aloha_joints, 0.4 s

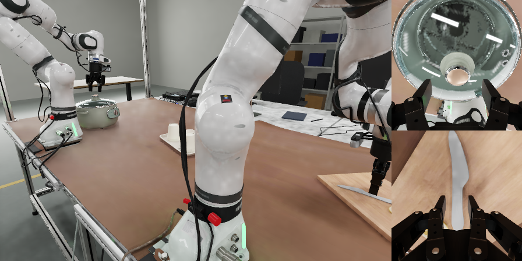R joints -48 24 20 -125 -15 146 -109, 497 -780 47, 0 0 -100, 100 2 0, 38. L joints 0 -40 28 -159 18 109 -9, 235 665 224, -20 -9 -98, 36 -93 1, 70. Camera -379 -819 469, 68 66 -33, 70 -72 0
[-0.001, -0.704, 0.485, -2.783, 0.319, 1.899, -0.151, 0.80, -0.843, 0.422, 0.349, -2.181, -0.254, 2.555, -1.894, 0.43]

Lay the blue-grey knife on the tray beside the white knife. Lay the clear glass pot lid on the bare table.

[-0.001, -0.704, 0.485, -2.783, 0.319, 1.899, -0.151, 0.80, -0.839, 0.417, 0.346, -2.186, -0.254, 2.557, -1.893, 0.43]
